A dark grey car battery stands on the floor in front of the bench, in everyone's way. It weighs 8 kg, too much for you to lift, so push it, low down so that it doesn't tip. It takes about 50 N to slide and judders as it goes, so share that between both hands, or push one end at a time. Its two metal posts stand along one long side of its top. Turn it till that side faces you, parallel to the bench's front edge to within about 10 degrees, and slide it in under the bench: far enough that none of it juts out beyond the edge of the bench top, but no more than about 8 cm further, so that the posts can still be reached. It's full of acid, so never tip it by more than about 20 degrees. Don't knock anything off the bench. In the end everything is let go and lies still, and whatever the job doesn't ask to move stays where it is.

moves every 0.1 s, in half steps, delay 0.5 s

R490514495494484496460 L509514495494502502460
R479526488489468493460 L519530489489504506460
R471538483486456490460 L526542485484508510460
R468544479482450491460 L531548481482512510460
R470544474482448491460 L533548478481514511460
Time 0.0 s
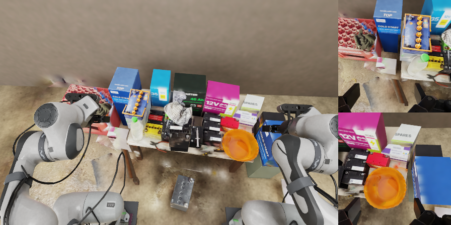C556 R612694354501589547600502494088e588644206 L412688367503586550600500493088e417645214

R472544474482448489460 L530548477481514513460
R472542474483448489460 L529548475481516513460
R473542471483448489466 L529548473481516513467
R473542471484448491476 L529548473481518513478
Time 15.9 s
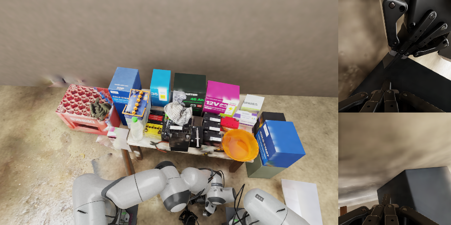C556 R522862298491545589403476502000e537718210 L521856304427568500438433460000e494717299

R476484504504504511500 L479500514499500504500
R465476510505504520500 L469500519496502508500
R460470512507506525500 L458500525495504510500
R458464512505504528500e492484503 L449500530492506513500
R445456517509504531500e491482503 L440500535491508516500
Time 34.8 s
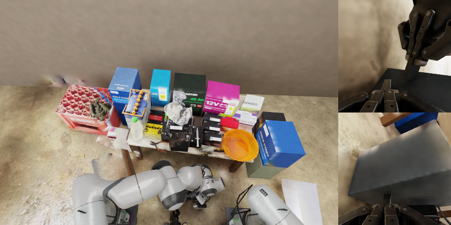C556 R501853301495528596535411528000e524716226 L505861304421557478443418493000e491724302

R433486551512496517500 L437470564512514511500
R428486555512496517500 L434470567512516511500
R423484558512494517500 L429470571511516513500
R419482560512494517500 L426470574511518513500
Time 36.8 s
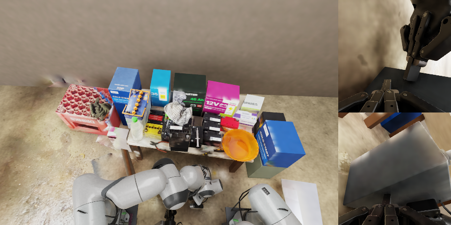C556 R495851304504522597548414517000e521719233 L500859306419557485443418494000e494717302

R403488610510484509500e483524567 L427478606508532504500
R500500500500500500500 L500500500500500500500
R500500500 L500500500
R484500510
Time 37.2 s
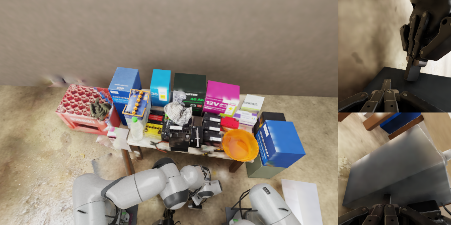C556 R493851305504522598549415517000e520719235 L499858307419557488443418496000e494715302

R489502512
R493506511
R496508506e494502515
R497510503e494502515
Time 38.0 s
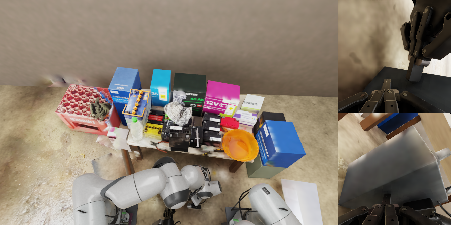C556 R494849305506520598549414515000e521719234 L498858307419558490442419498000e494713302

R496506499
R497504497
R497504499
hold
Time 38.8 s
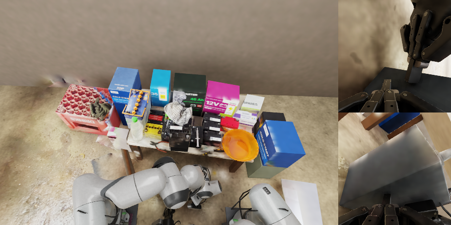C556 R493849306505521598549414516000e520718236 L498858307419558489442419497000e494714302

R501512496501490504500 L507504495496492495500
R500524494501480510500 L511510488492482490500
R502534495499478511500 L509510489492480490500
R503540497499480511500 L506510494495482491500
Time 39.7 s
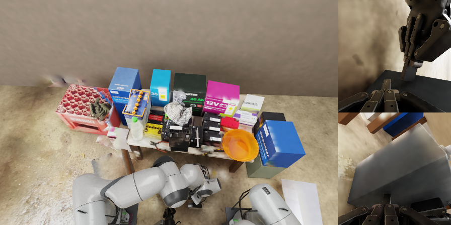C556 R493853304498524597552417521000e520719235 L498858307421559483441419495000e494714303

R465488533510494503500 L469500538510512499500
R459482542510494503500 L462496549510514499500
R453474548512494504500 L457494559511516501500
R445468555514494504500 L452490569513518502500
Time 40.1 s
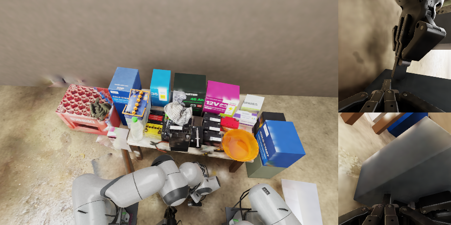C556 R493857306494526596554420525000e521722234 L498858307421559481441419494000e493714305

R438462560517494505500 L447488580514520504500
R437462562516494503500e489508536 L446486582514520504500
R434460565518494502500e487508541 L445486585514520504500
R431460568518494502500 L443484587514520504500
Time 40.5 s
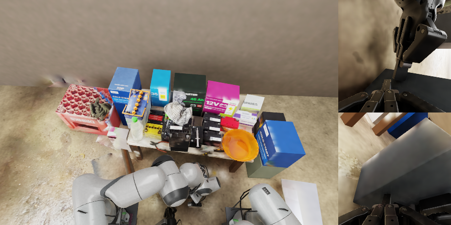C556 R493857306493525596554420525000e521722235 L498858307421559483441420494000e494713304

R429458569518494502500 L442484588514522504500
R426458572518492502500 L440484590512522504500
R424456575518492502500 L441482592512522504500
R419454585519492500500e489510542 L442480594512522504500
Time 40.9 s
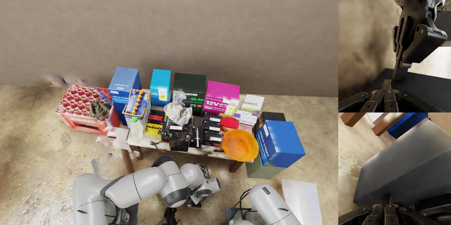C556 R493857306493525596554420525000e521722235 L498858307421560485440420495000e494712303

R419456589519492500500e487512547 L440480597512522504500
R413452604521490499500e487512553 L441478599512524504500
R417456609520492497500e484514558 L440476601512524504500
R406442626527492497500e486516562 L440478601512524504500
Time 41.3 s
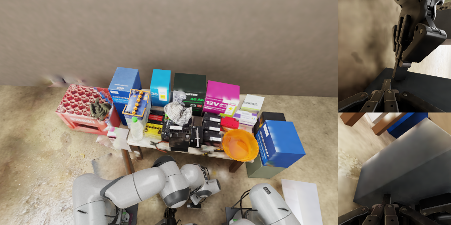C556 R493857306493525597554420525000e520721237 L498858308421561487439421496000e494711303

R410448626523494498500 L440478601512522504500
R500500500500500500500 L500500500500500500500
R500500500 L500500500
R500498500
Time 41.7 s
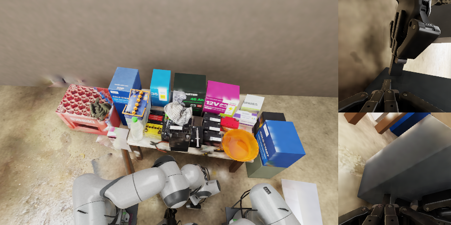C556 R493858305492527596554420527000e520721237 L498858308422561489439421497000e495710302

hold
hold
R496490508505494496500 L496496512502500499500
R493484517509490495500 L487494524504502501500
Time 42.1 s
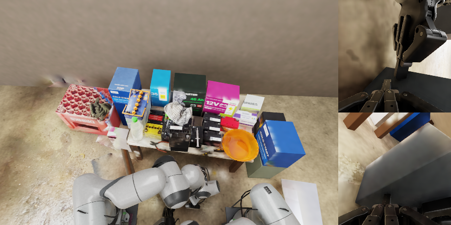C556 R490857307491526596554420527000e519721239 L496858309421561491439421498000e495710302

R488478525514484493500 L479492532504504501500
R483472536519482493500 L473490543506506500500
R475464545523480494500 L466488554506508500500
R470458553526478495500 L458486563507510502500
R462450562528476497500e506516498 L452482574507510502500
R454444569531476498500e503516503 L447480584507512502500
R448442575532476495500 L442478590509516501500
R444440583533476493500 L439476593509520501500
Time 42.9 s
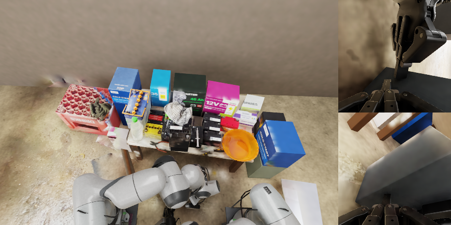C556 R490857307487525596550418529000e520721238 L496858309421561491439421498000e495710302

R438440591533476491500 L439474599509522501500
R432436602535474486500e496516525 L439472606511526502500e501452510
R424436615540472480500e493518534 L436470609511530502500
R432438610538476481500 L436470609512528504500
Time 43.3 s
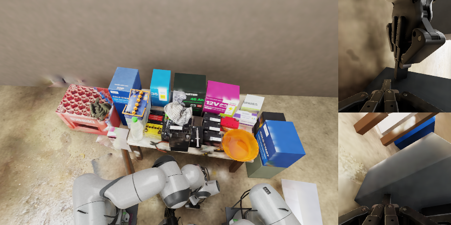C556 R490856307479522595545416530000e521722236 L496858309422562491438421498000e495709302

R500500500500500500500 L500500500500500500500
R500500500500500500500 L500500500500500500500
R511508488495506504500 L508506487
R509506489497506503500 L506506487
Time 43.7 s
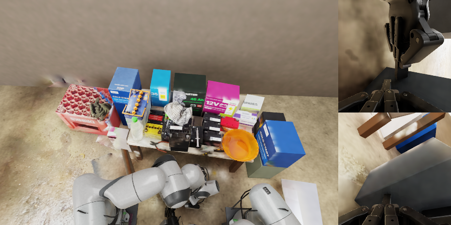C556 R490857307475522594542415531000e521722236 L496858309423563492437422500000e495708302

R507502495 L504506486
R503498501 L504504486
R501496504 L502502487
R501496504 L504502488
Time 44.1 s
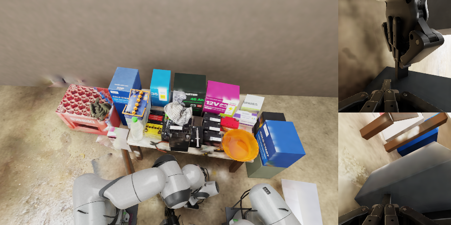C556 R488856308472521594539413531000e521723236 L496857310423563494437423501000e495707302

R501496504 L504500488
R503496503 L502500489
L502500493
hold
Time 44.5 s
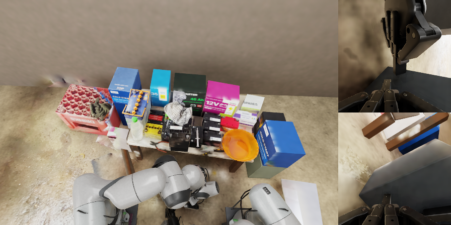C556 R489857307472522593540414533000e521723236 L496858310423563495437423501000e495707302

hold
hold
hold
hold
hold
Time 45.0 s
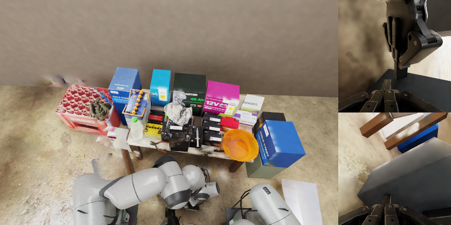C556 R490857307474522594541415532000e521722236 L496858308423563494436423501000e495707301

hold
hold
hold
hold
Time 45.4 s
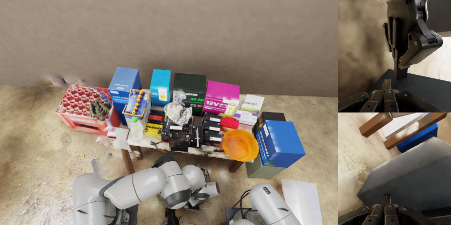C556 R490857307474522594541415532000e521722236 L496858308423563494436423501000e495707301

hold
hold
hold
hold
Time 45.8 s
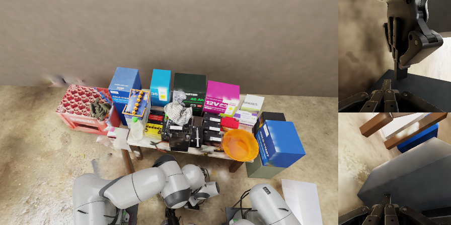C556 R490857307474522594541414532000e521722236 L496858308423563493436423501000e495707302

R494496502500508506500 L495496510502502499500
R488494508500516513500 L489492518504502499500
R484492514500524517500 L485490524
R482494521499530522500 L481488530503502497500
R484496527500532523500 L477484531502502495500
R486498528498534524500 L474482534502504493500
R486496528500534525500e488516551 L468478541504506492500
R484492533502532525500 L464474548504508494500
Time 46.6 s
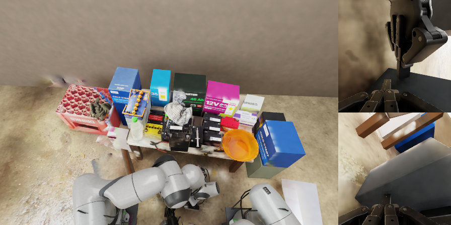C556 R489855307477521595545415529000e521722237 L496858309423563494436423501000e495707302

R482490540505534526500 L458472555504508494500
R482486544505534528500 L452468563503510497500
R482484551507534527500 L448464569504510499500
R482482557509532526500 L441460575504510499500
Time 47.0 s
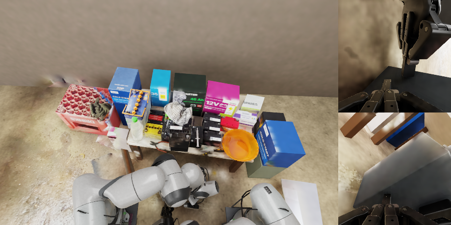C556 R488854308491520597557421522000e519723240 L496858310424564494435424500000e495706303

R477482563510530530500 L439458580504514499500
R473482569510528535500 L434456584504516499500
R470484574511526537500 L431454589504520501500
R465484576512524536500 L428454593504522501500
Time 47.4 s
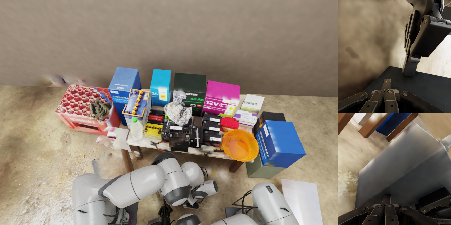C556 R488854307507522597567427512000e518724245 L496858310426567494432426501000e495703304

R462484585513528544500e497520554 L425452596503522503500
R460488592513530549500e498520562 L423450601504522505500
R459490597512522542500e497518558 L422448605503524503500e491436516
R456494604513520544500 L421446608503526501500
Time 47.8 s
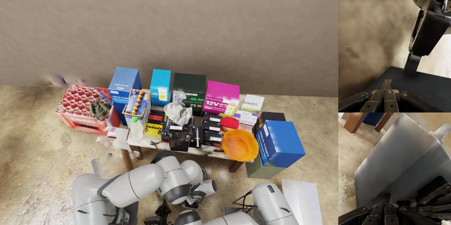C556 R487854307520525595575434502000e518725249 L496858310429571494429429502000e495701305

R461498607513512538500 L425444608503524501500
R463502612515512543500e499516553 L426446610501524504500
R463500608514510540500e499516551 L423448613502524506500e489442512
R463498602510502524500 L425448608501520504500e491442511
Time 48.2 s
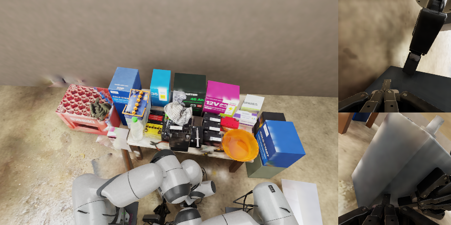C556 R486854308528528592583445492000e517725251 L495857311431572497428431506000e495699305

R472504603510498522500 L433452606501520504500
R473508598511496526500e500512538 L438450608501522504500
R470512603510496530500 L435448611503524503500
R500500500500500500500 L500500500500500500500
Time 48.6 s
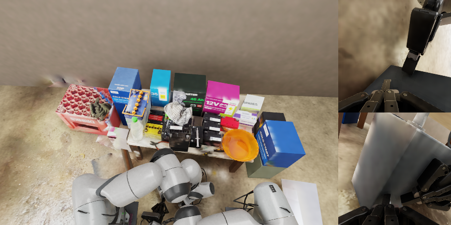C556 R485854309531531590588455485000e517725254 L494857311432573500427432510000e494697305

R500500500500500500500 L500500500
R499500498 L501500497
hold
hold
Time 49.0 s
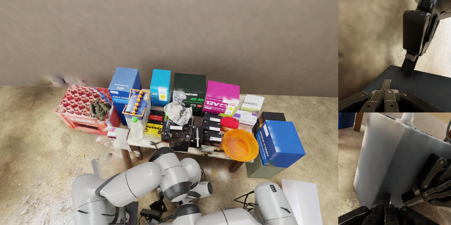C556 R482853311533532589591463480000e517725256 L491856313432574503427433514000e494694306

hold
L496498499
R505494490508490499500 L502492487491488493500
R511490477514480497500 L506486475480478486500
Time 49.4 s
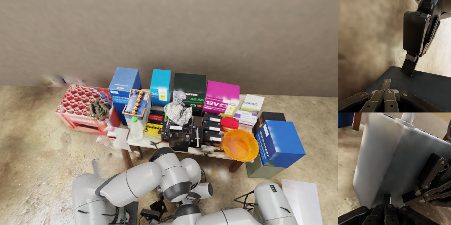C556 R483854311533533588591464479000e517725256 L492856312432574503427433515000e494695306

R517482458515478495500 L515472457480470486500
R520474447516478497500 L521458444480464486500
R517480456512482498500 L521430444490462495500
R514486468506488500500 L520408447499464503500
R511492483503494501500 L510412461504474505500
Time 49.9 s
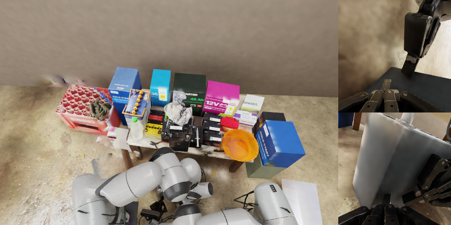C556 R483853310533532589591463479000e517725255 L492856311432574501427433513000e494694307

R512494492500496500500 L501404460508474512500
R512496492499496498500 L491398456512472517500
R512494492 L485412463510476518500
R513494489499494496500 L484410461513474519500
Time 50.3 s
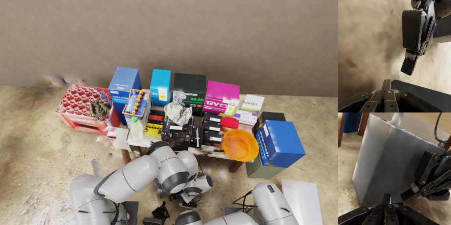C556 R486852302527526593590460485000e518725248 L495853305436575483423436503000e491692312

R513494487498492494500 L484406455515470520500
R509492490501492496500 L485422463512476517500
R507492491500490494500 L488418464514474516500
R507490491499488492500 L488414466517470518500
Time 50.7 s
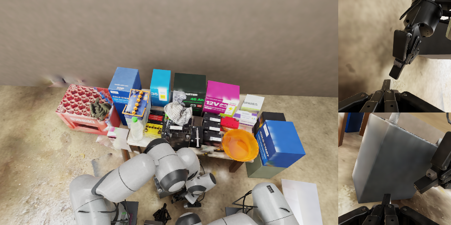C556 R487852300526526593590459486000e518725246 L497842300435572476428431490000e490684312

R510492492499488490500 L489410462518464521500
R510492492499488490500 L490406459518460521500
R509490497499486490500 L490410459516458522500e474436498
R507490502499486492500 L490414459516458522500e473438501
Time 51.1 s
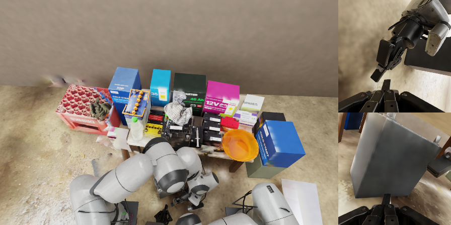C556 R490853298526526593589457487000e519725246 L497832295432567470438426476000e489678310

R506490504499484492500 L488420458514456521500
R506490506497484492500 L486424458514454521500
R506492506497482492500 L484428461511452519500
R506494506495482493500 L484432461511452519500
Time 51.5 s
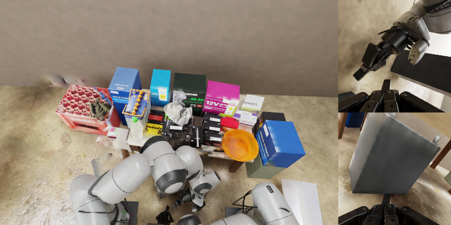C556 R491854297526525593588453489000e519725245 L497823290431562463450422463000e488673309

R504496505495480493500 L484438461508452518500
R504500505493480492500 L484442459508452518500
R504500505493480492500 L483450457508452518500
R504500505494480494500 L481456456508452518500
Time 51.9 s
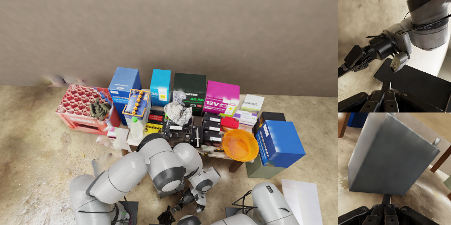C556 R494853297523524594585449492000e519725244 L497812283434556451472420447000e486667309

R502500506494480494500 L481464458508450518500
R502500506494480494500 L482472460510450516500
R502500506494480494500 L482484466513450514500
R503500508494480494500 L479492471516450516500
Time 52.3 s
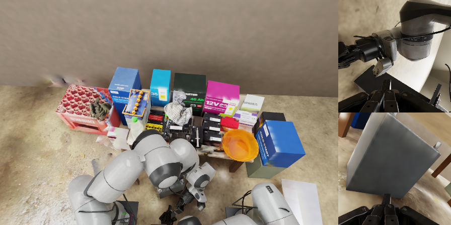C556 R495853298519522596584445496000e519724243 L497805277442551437494420440000e483663311

R503502508494480494500 L477498476516452516500
R501502508494480494500 L475500483516452516500
R501502508494480494500 L473506490519452517500
R501500508492480494500 L472508499519452517500
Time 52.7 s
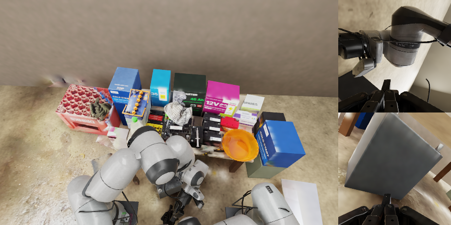C556 R497853298515522596581442501000e519723242 L497801270454546424518421441000e480660313

R501500508491480493500 L470512506519452519500e460468520
R501500508491480493500 L467516514519452519500
R501500508491480493500 L465518521520452521500
R500500506493480492500 L462522526522452520500
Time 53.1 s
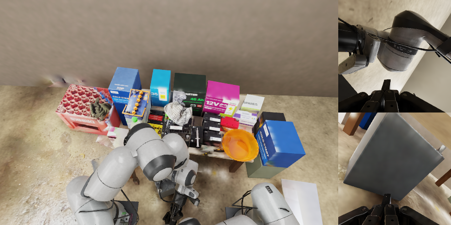C556 R499854299510521597579439505000e519722241 L495801266469545416539426446000e477657315

R496500506491480493500 L459524533522454522500
R493500505490480491500 L456526538522454522500
R485502512490480491500 L456528556522454520500
R481500519490480491500 L453530571524454519500
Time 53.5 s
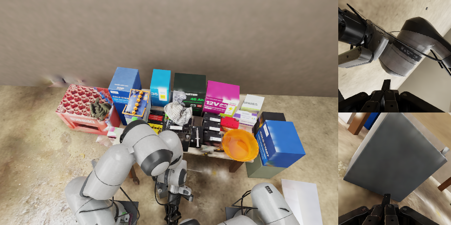C556 R500855299505522597577436510000e519721240 L493804266485546413559433454000e473656319

R478502527490478491500 L452534587524456515500
R477502531490478491500 L450536594523458511500
R483502525491482493500 L455528577521468505500
R483502525491484493500 L449534573521472499500
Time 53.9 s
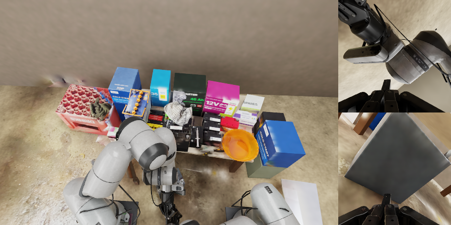C556 R501855300500523597573434515000e519721240 L491808269502551414575442467000e470656323

R483502525491482493500 L443542568523474494500
R483504523491484493500 L442544560523478492500
R484504522492484494500 L434550555523480486500
R486504520492484494500 L430554548524484479500
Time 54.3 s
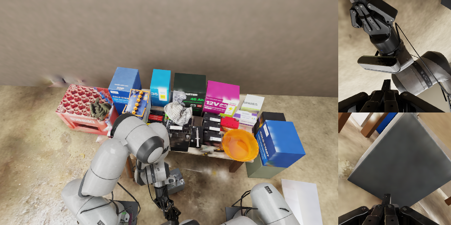C556 R498855304494524597569431521000e519720240 L487813281518558421585450482000e465657328

R490504514492486494500 L431560539527488474500
R494504508492488496500 L433562527527492469500
R499504503490488497500 L441564518529498467500e417574571
R499506498491488499500 L450568515531500466500e415582567
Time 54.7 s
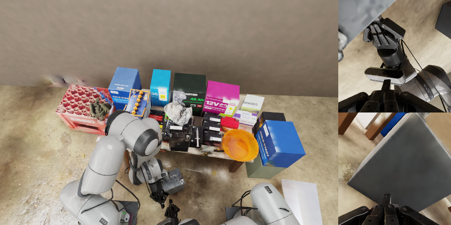C556 R495855308489524597566429525000e518720241 L484818291532563429585448491000e459659334

R499504498489490499500 L464572512532502465500
R501502497490490501500e494480506 L477574508534504463500
R502500499491492503500e492478507 L491572503532506465500
R504498499493496505500 L501564502529506467500
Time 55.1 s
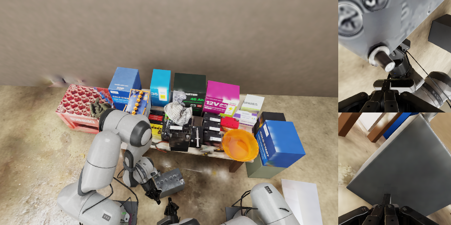C556 R494855310486524596565429527000e518720241 L478824296546564438578438493000e451664342

R504498501493500505500 L504556501524506473500
L504546501520504478500
L500538500518504483500
L497530499514502487500
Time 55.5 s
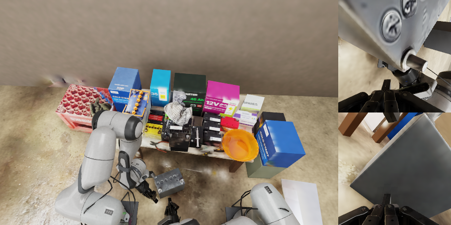C556 R493856310482526595563429532000e518719241 L473834300560562450563424482000e438677352

R500504500499500503500 L495526498513502489500
R501506497 L492522496511502490500
R501504497 L490522495512502492500
R501504497 L490520495510502492500
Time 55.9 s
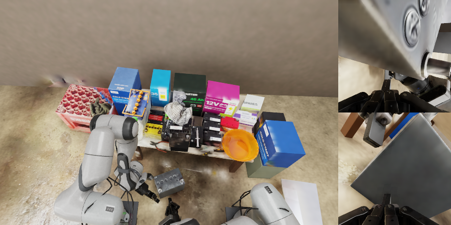C556 R494855309480529594563431535000e517717241 L476841301569557456550418472000e432688355

R501504497e497502510 L487516492507502495500
Re497502510 L484510491
L482506489
R499498504 L481504488
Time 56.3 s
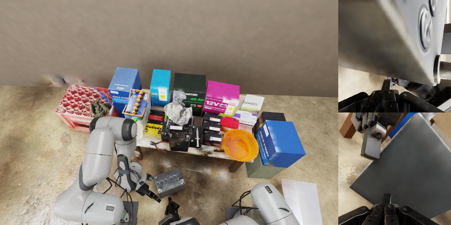C556 R494855310480529594564432535000e517716242 L478844302573555459545416468000e430693356

R497496503 L479502488
R496496501 L479502488
R497496499 L481500488
L486498490
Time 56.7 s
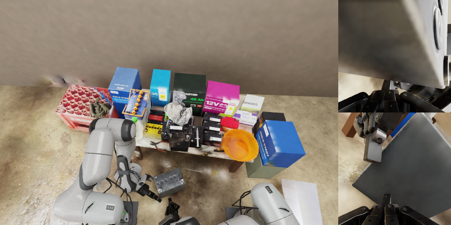C556 R494856309480531593564432536000e517716242 L479846303575553461541416465000e429696357

L493496492
L496494495
L499494496
L498496501
